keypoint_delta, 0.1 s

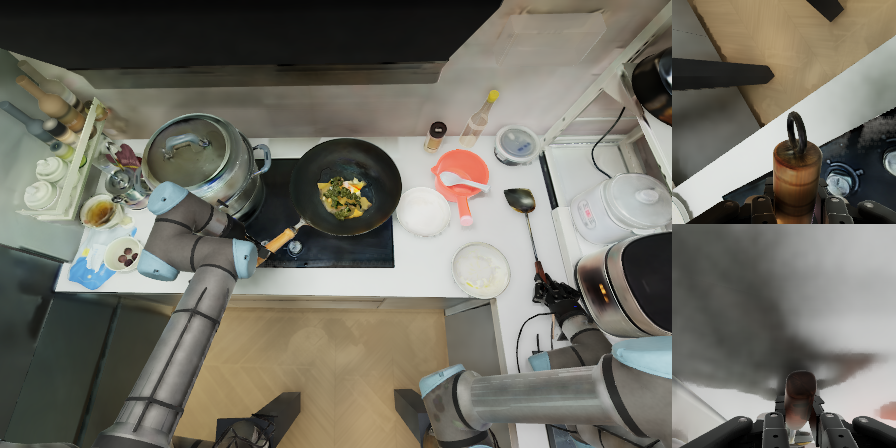R 606 1027 191, -3 57 82, -100 0 -3, 22. L -221 854 233, 49 86 -15, -69 49 53, 33. Camera 1007, -3 94 35, 100 4 0

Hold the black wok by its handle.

R500464500478517487523517488 L500500500523484483477516518
